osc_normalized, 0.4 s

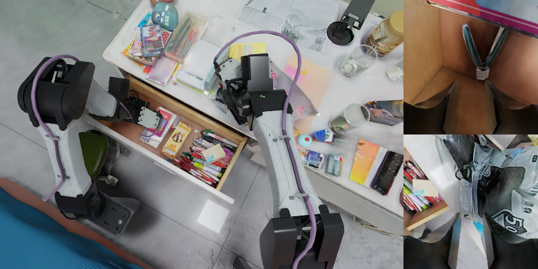R 428 14 338, 31 30 -90, 87 -48 14, 30. L 335 391 111, 39 -2 -92, -91 -15 -39, 36. Camera 153 -3 1028, 22 12 -97, 47 -88 0

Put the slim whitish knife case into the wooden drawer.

[0.000, 0.000, 0.000, 0.000, 0.000, 0.000, 0.32, 0.012, 0.007, 0.349, -0.004, -0.014, 0.007, 0.17]
